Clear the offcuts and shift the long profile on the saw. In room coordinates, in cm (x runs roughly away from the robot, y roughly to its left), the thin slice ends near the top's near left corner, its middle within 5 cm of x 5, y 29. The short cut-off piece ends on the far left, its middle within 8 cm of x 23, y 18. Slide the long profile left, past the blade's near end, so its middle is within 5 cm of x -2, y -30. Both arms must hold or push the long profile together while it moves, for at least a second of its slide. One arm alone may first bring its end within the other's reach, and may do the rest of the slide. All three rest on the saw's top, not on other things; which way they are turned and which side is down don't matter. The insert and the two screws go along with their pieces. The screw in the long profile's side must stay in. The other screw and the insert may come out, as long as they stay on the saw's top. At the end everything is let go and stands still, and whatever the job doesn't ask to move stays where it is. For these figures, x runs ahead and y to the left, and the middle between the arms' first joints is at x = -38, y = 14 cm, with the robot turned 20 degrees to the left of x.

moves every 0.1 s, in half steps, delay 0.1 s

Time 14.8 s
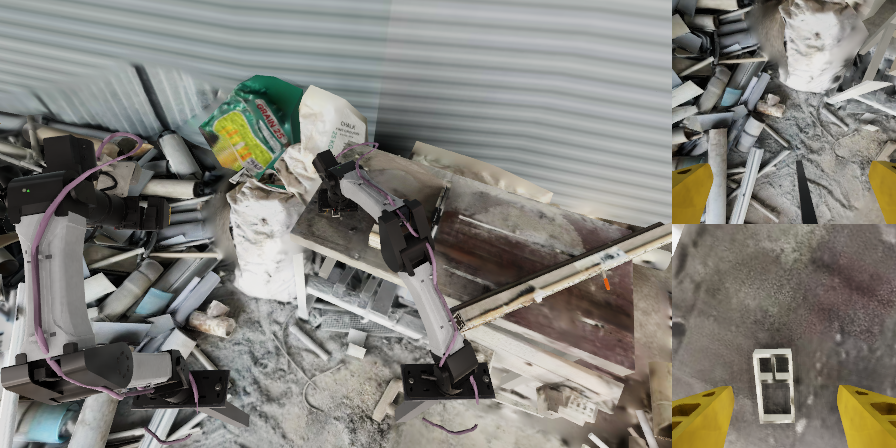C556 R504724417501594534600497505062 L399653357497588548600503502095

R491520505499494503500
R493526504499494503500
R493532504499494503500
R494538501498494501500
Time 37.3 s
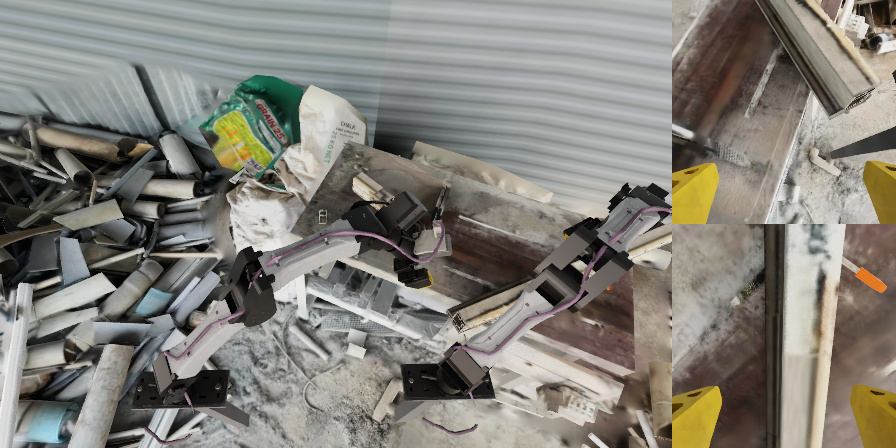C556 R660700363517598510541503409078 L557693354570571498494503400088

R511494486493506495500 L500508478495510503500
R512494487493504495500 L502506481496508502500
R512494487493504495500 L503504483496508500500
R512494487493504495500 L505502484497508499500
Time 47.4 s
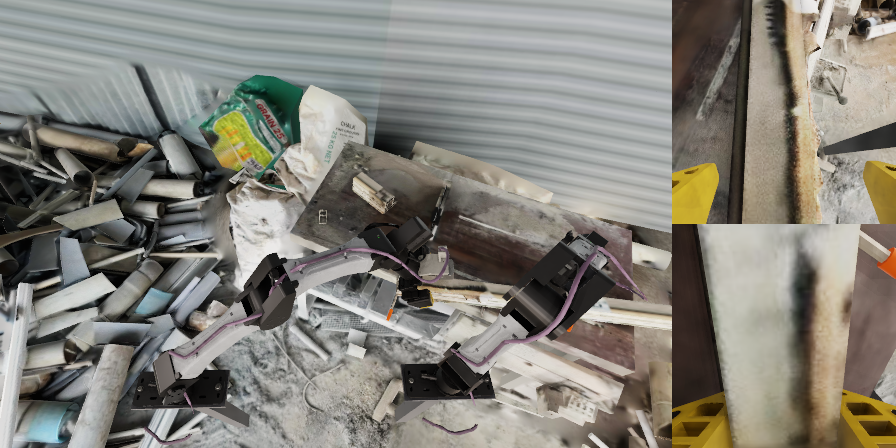C556 R635720340515599496487498401041 L564714350568573490487499401088

R496502502 L514516506503498496460
R496502502 L512508505501498497460
R496502502 L509498504503498496460
R496502502 L510492502500498496460
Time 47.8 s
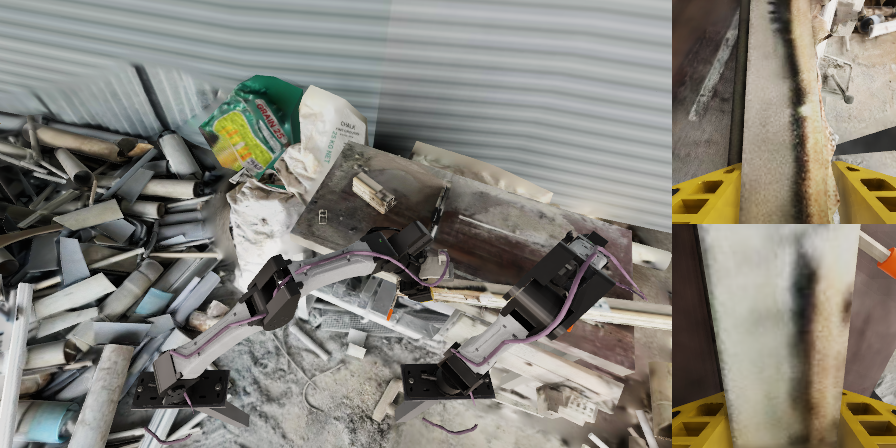C556 R635720340515599496487498401041 L565718351568573491487500401045

R497502504 L507494496498500496460
R497502504 L507494496498500496460
R498502505 L507494496498500496460
R491480505 L500486496
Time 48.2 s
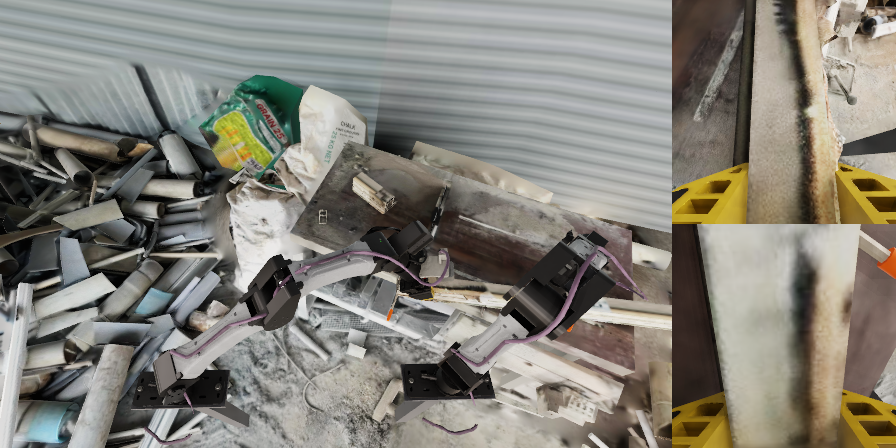C556 R635719340515599496487498401041 L565718351568573492487500401042

R485460505 L494478496
R478462505 L485480497
R470464507 L478480496
R462466506 L472482498
R460466505 L469482500
R456468502505502502490 L464482500
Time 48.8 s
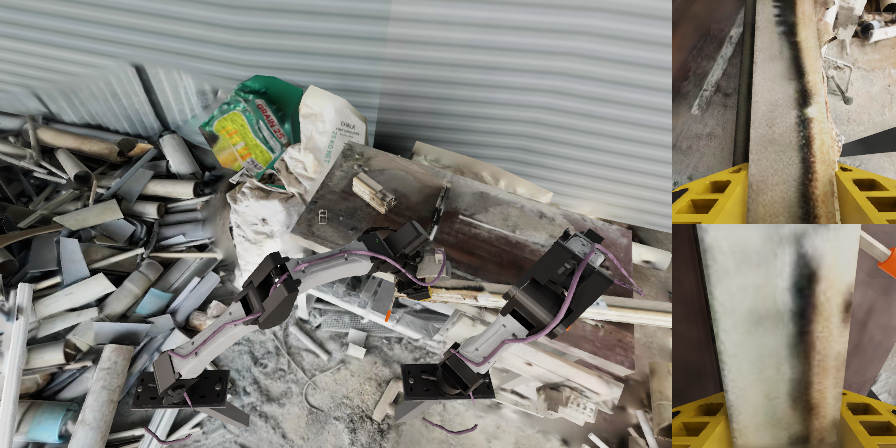C556 R633719341514599495489496401041 L563717350569572491489498401042

R454470499505504502490 L464484500
R453472497505504502490 L463484499504504500490
R453472497505504502490 L463484499504504500490
R453474497505504502490 L462484499504504500490
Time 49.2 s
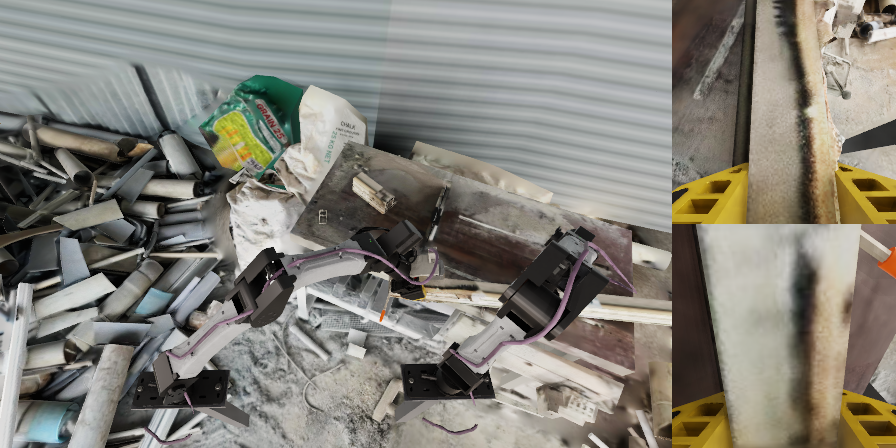C556 R629719341514599494489496401041 L559717351569571491490498401042

R452474498505504502490 L462484499505504502490
R452476498505504502490 L461486498505504502490
R453476497505504502490 L461486498505502502490
R452478498505504502490 L460486496505502502490
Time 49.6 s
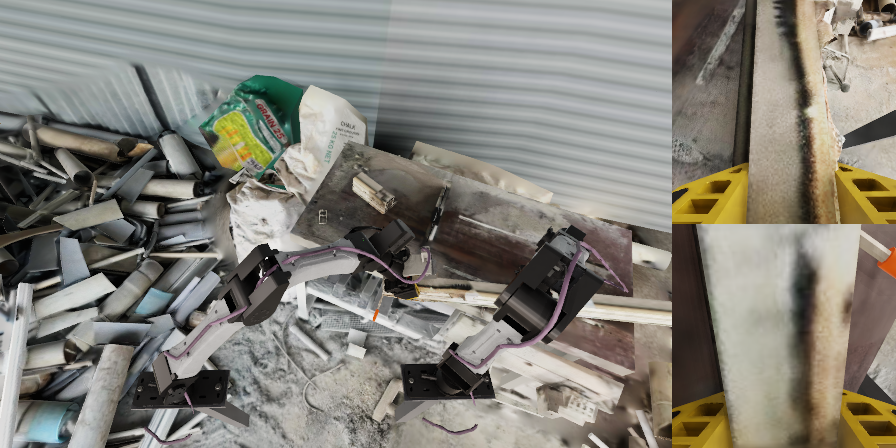C556 R625719342514599494489496401041 L555717351570571491490498401042

R453478497505504502490 L460486496505502502490
R453480495505504502490 L460486496505504502490
R453480495505504502490 L461486495505504502490
R455490496505504502490 L464490496505504502490
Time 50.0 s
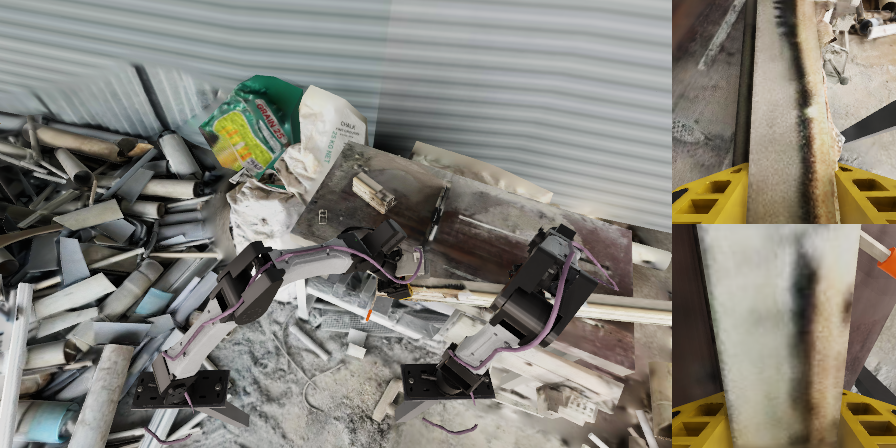C556 R621719342515599495490496401041 L551717351570571491490498401042

R458502497505504502490 L466492495
R466500495504504503490 L474492493
R472500494 L480492492
R475498495 L482490491
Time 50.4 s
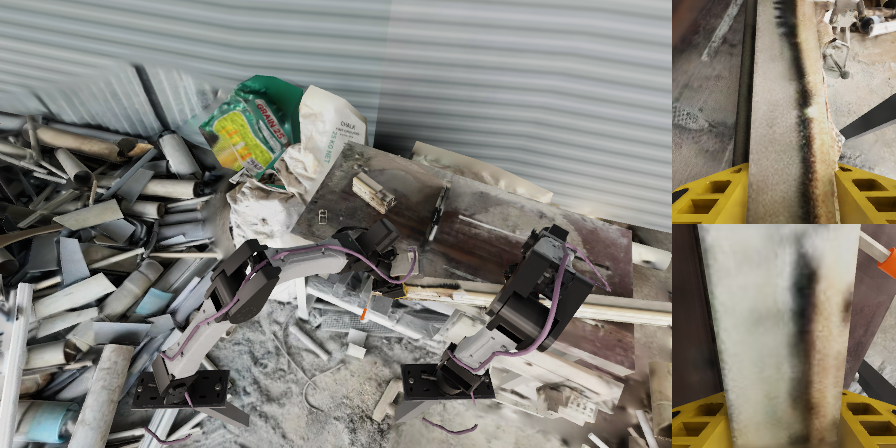C556 R618720342515599496489498401041 L548718352570571492489500401041

R475498495 L484490490
R476498492 L484490490
R476498492 L484490490
R477498494 L484490490
R477498494 L484490490
R477498494 L484490490
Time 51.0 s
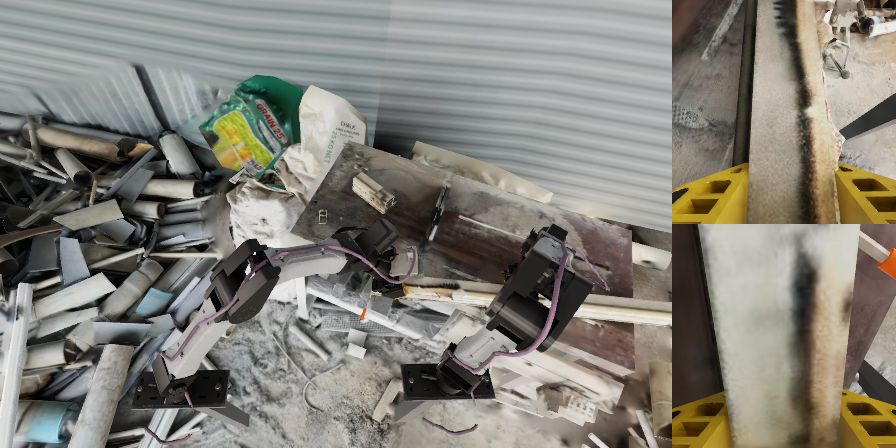C556 R618720342516599496489498401041 L548718352570571492489500401042

R477498494 L484490490
R484500490 L501494502
R491502487 L518498513
R491502487503502505538 L518498513502502504537
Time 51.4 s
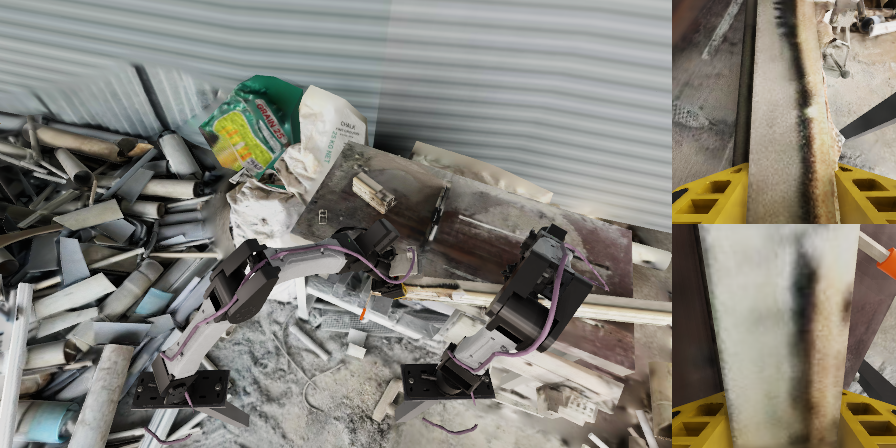C556 R618720343516599497489498401041 L548718352570571492489500401042

R490502485501502506538 L516498510500502500537
R486502485499498507532 L512498501499500498532
R486502487499498507500 L504504500
R486502487501498506500 L504508500
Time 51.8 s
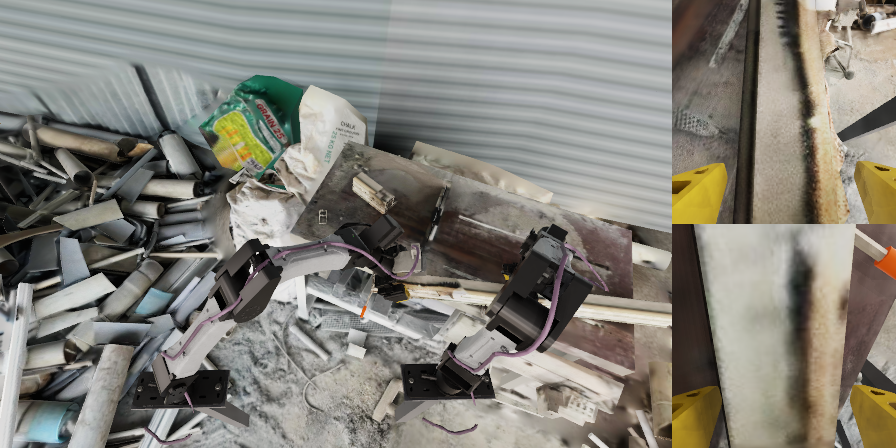C556 R618720343516599497488499401078 L550717354569572492488501401077

R486502487501498506500 L504506500
R486502487501498506500 L504506500
R487480488501498506500 L504484500
R487460488 L504462500
R485424492 L492424502
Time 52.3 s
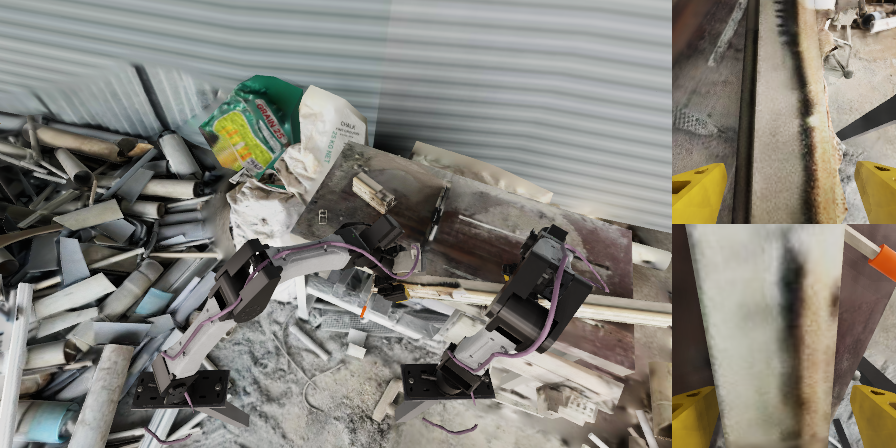C556 R617719342516599496487498401078 L549716354569572492488501401077

R486396498 L479396502
R480384501 L455380505
R466390495499496507500 L439360509
R461418489496496509500 L443368511503498492500
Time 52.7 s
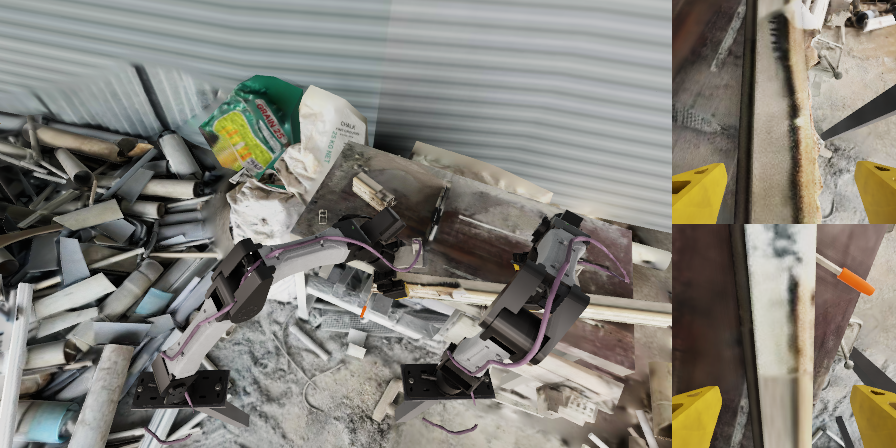C556 R618703343518598499487502401078 L547708352566574490487498401077

R460440487494496510500 L448390517504498494500
R469468487494498510500 L465434511
R477482489496498509500 L479468504
R484490495498496505500 L487480502
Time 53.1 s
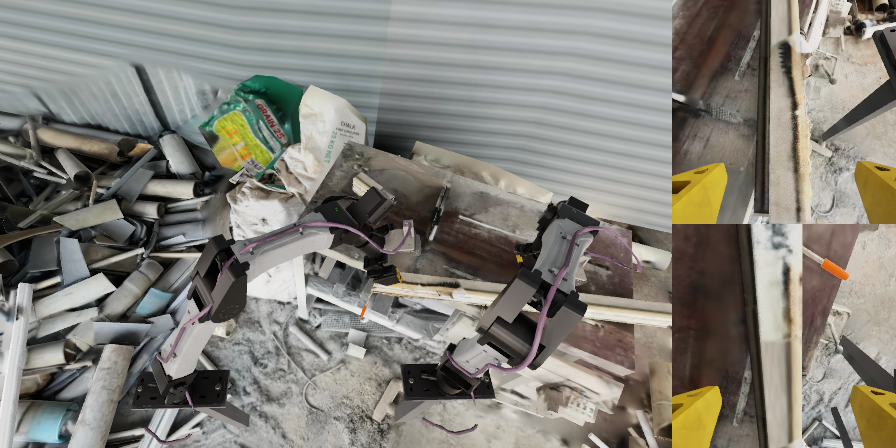C556 R615695342516599497487499401078 L541694354568573491488500401077

R488492499 L493476504
R490492503 L496474505
R491492505 L496472506502498495500
R491492505 L496472506502498495500
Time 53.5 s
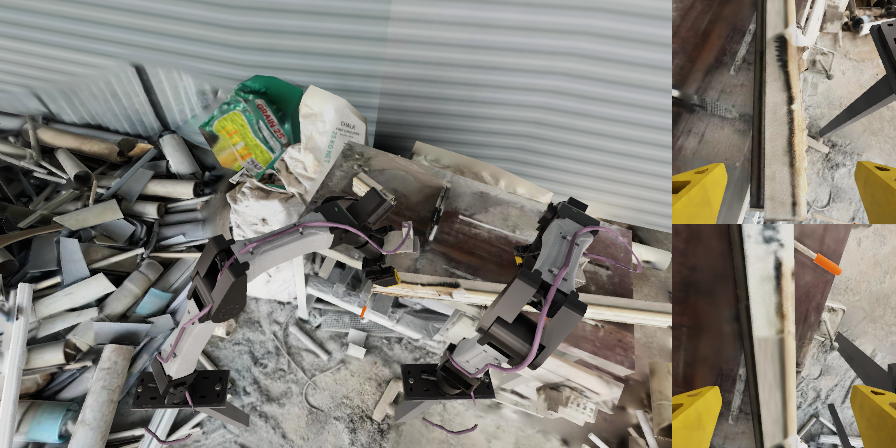C556 R614695341515599496486498401078 L540695353567574490487499401078

R493492504 L496472506504498494500
R493492504 L496472506504498494500
R493492504 L496472506502498495500
R493492504 L496472506502498495500
R493492504 L496472506504498494500
R493492504 L496472506504498494500
R493492504 L496472506502498495500
R495492503 L496472506502498495500
R496494505 L496472506504498494500
R497498504 L496472506504498494500
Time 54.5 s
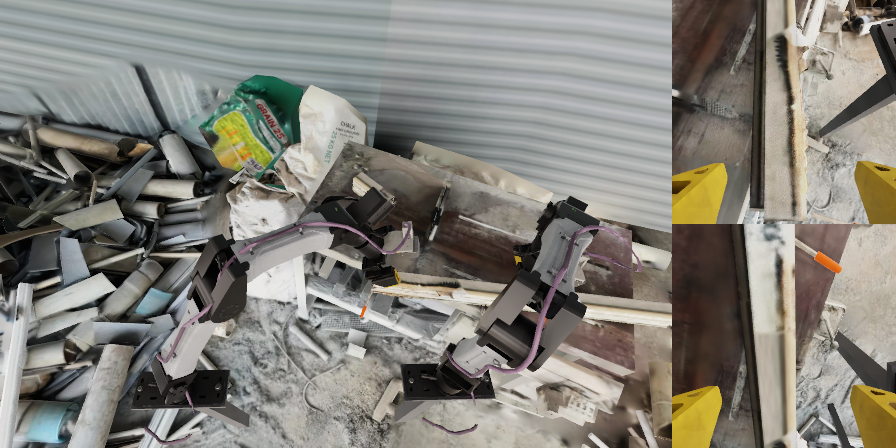C556 R613694341515599496487498401078 L540695353567574490487499401077

L496472506502498495500
L496472506502498495500
L496472506504498494500
L496472506504498494500
L496472506502498495500
L496472506502498495500
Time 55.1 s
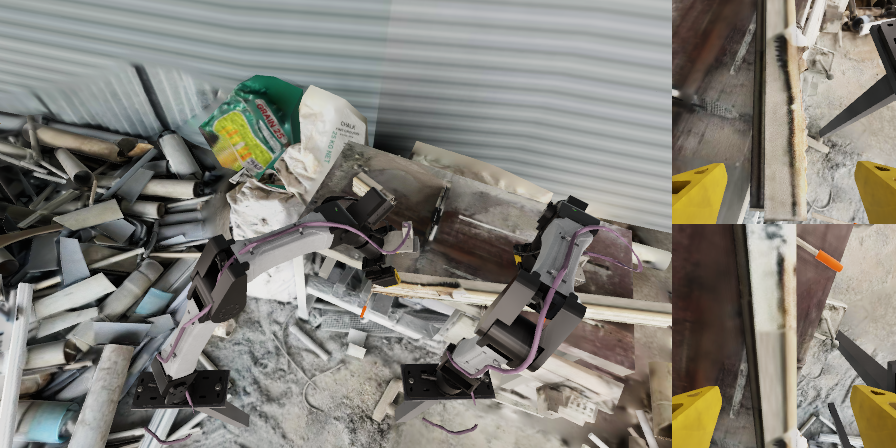C556 R613694341514599497487499401078 L540695353567574490487499401078

L496472506504498494500
L496472506502498495500
L496472506502498495500
L496472506504498494500
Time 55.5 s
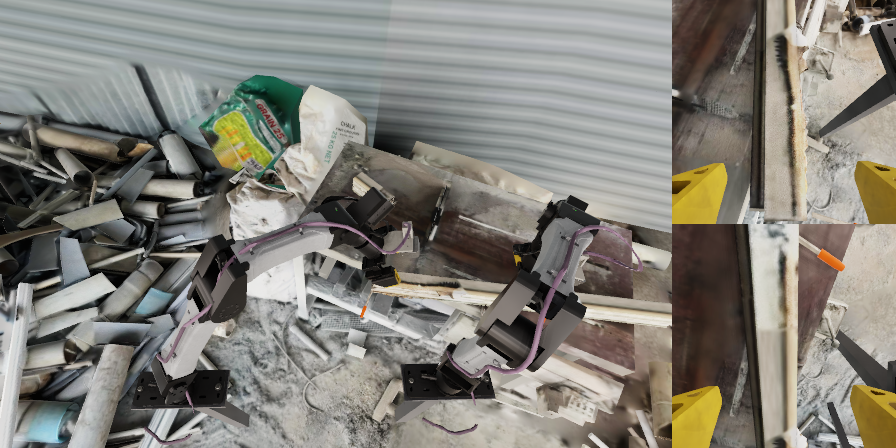C556 R613694341514599497488499401078 L540695353567574490487499401078

L496472506504498494500
L496472506502498495500
L496472506502498495500
L496472506504498494500
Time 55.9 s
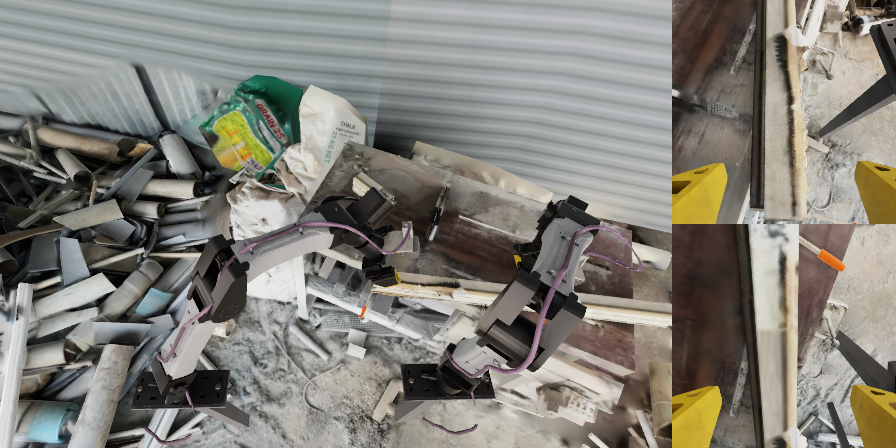C556 R613694341514599497488499401078 L540695353567574490487499401078

L496472506504498494500
L496472506504498494500
L496472506502498495500
L496472506502498495500
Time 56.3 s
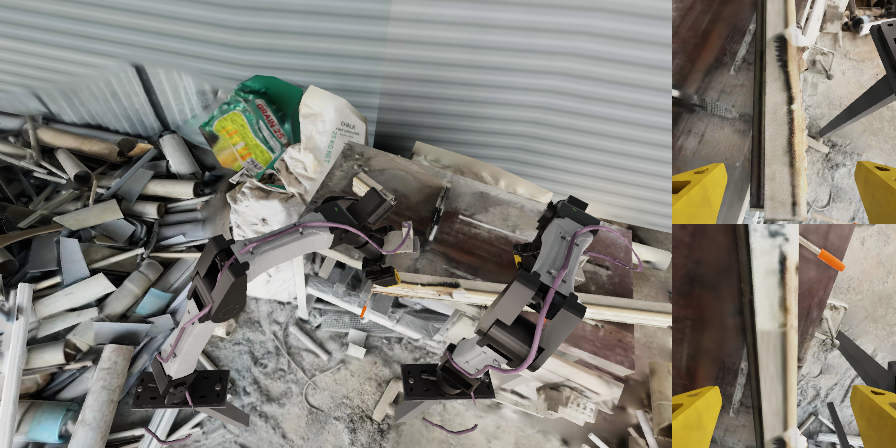C556 R613694341514599497488499401078 L540695353567574490487499401078

done
